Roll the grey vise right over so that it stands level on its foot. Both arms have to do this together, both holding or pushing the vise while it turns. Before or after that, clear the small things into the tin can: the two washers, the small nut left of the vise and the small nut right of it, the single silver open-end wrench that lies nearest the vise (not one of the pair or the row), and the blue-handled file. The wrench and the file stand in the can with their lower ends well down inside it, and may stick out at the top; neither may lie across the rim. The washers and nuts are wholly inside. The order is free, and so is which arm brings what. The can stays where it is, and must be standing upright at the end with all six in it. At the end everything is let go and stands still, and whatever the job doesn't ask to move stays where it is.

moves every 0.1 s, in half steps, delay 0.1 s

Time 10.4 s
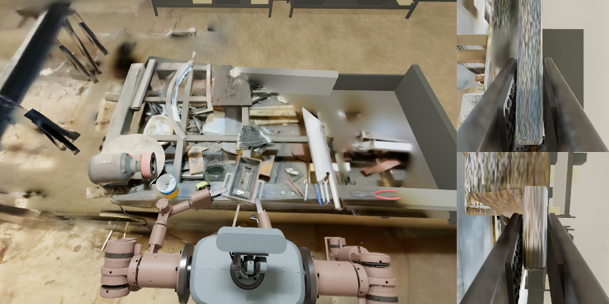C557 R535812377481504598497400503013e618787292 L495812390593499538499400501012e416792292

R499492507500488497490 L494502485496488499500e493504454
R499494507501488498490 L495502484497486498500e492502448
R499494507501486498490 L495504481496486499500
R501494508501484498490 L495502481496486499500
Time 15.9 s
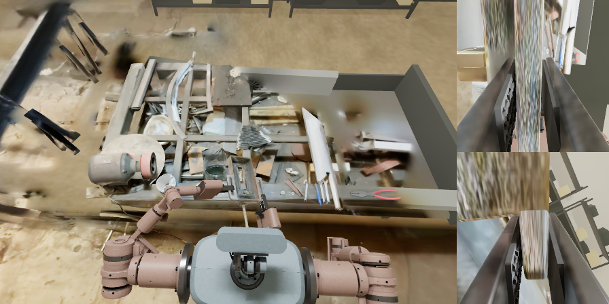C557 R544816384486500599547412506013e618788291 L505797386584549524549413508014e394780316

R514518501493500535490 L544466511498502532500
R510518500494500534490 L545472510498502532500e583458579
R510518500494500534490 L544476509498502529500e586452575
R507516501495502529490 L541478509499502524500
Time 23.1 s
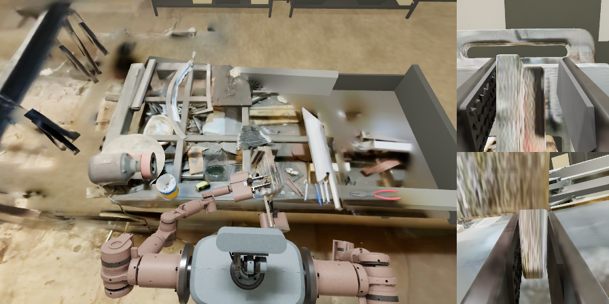C557 R553824385488499599596526512013e621788287 L551785392596477513513500401034e432768335

hold
L499500502500500500466
L500500500500500500466
L500500500500500500474
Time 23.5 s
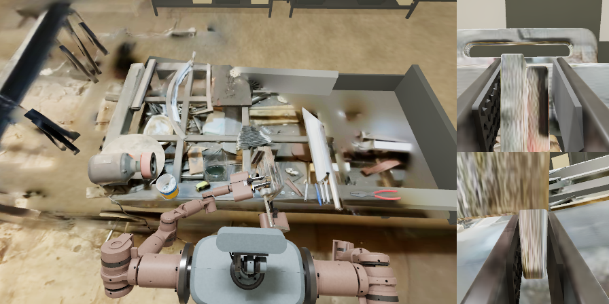C557 R553824385488499599596526512012e621788287 L551785392596477513513500401027e432768335

L501500498500500500474
L500498500500500500474
hold
hold
hold
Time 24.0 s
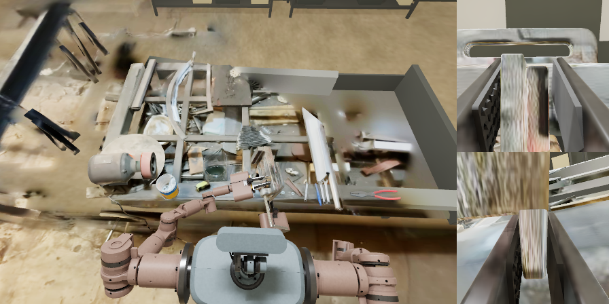C557 R553824385488499599596526512013e621788287 L551785392596477513513500401027e431768335

hold
R494500498498498503490 L497500498
R491500495 L495500496500498503490
R485498491499496504490 L489498491499496504490
R475496486499496507490 L481498488499496504490
R471498485499494507490 L476502489499494504490
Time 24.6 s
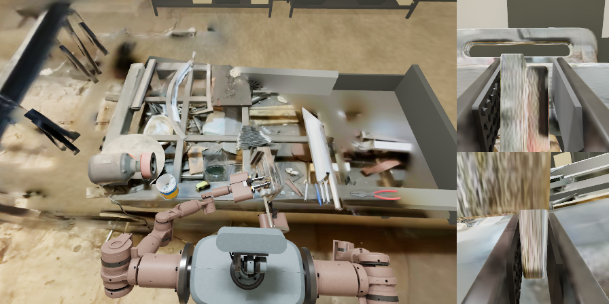C557 R551825384486500599595527513012e621788287 L550785391597480515515500401027e424769336

R471500485498494509490 L476502489501494506490
R476500489499496507490 L480502490499496504490
R476500489499496507490 L481502492499496504490
R471498488498494509490 L480502490499494504490
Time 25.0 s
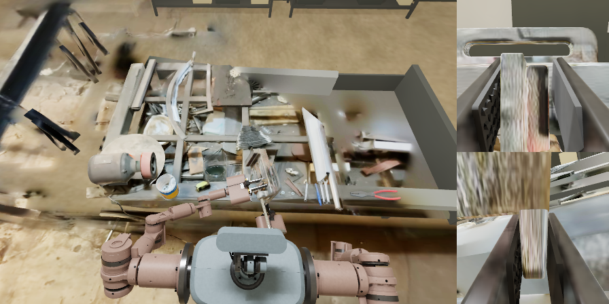C557 R547824381483500599594530516012e619789286 L546785389597483518518500402027e414772334

R476500489497494508490 L483504489499496504490
R476500489497494508490 L482502491499496504490
R473500489498494509490 L481502492499494504490
R476500492499496507490 L483502492499496504490
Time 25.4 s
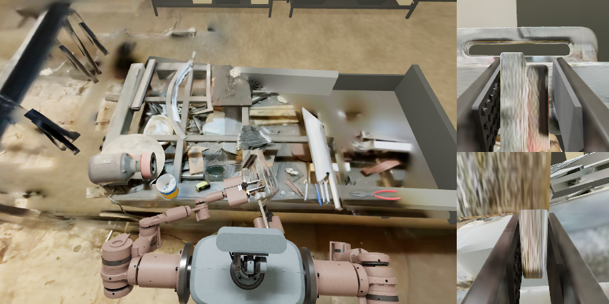C557 R542825379479500598592534519012e618789286 L543785387597486522522500402027e407773331

R475500490498496509490 L482502494499496504490
R470500490497494510490 L479502494498494506490
R476500492497494508490 L482502494499496504490
R475500493497494508490 L482502494499496504490
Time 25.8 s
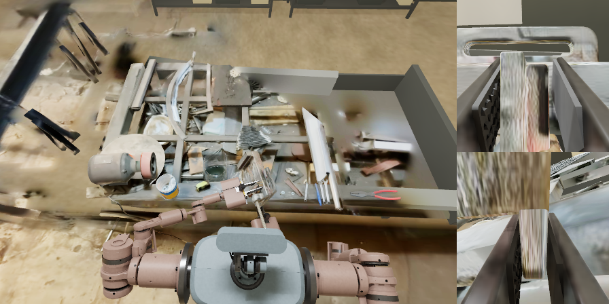C557 R538825377476500597590537522012e616789286 L539786385596490525525500403027e402775327

R472500491498494509490e487502490 L481502492498494506490
R476502492499496507490e489502489 L482502497499496504490
R476502492497496508490 L482504497499496504490
R471500492495494509490 L481504495498494506490
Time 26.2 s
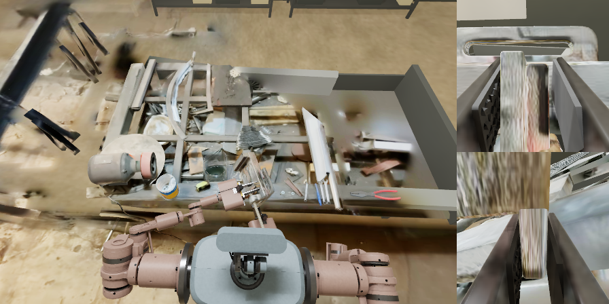C557 R533825375473499596588540525012e615789285 L536786384596493528528500404027e397776324

R476502494497494508490 L484502498499496504490
R476500494497494508490 L484502498499496504490
R469500494498494509490 L480502497498494506490
R476504494497496508490 L484502498499496504490
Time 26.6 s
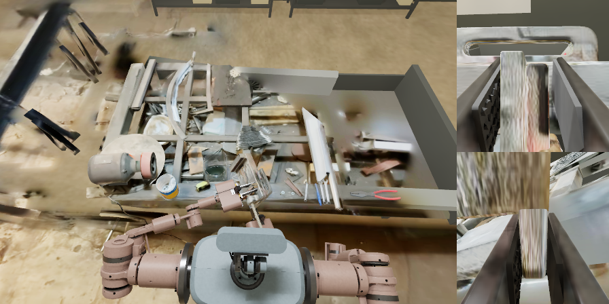C557 R528825374470500595585544527012e613789285 L532786383595497531531500405027e394778321

R475502496497494508490 L483504499499496504490
R471500495497492508490 L478502498498494506490
R477500497497494508490 L483502499498496503490
R477500497497496508490 L484504501499496504490
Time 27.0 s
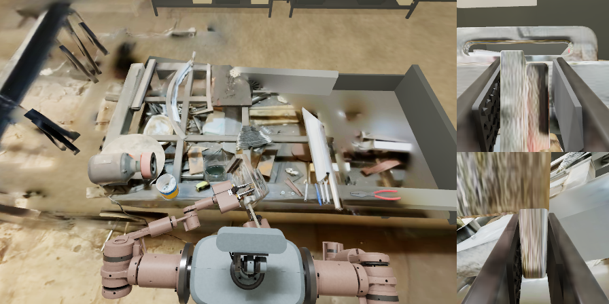C557 R524825373466500594582548530012e611789286 L529787383594501535535500406027e391779317

R472500496495494509490 L482506501497494508490
R478498498497496508490 L486504502498496506490
R477498500495496509490 L489504504497496508490
R473500499493494515490 L489506507496494512490
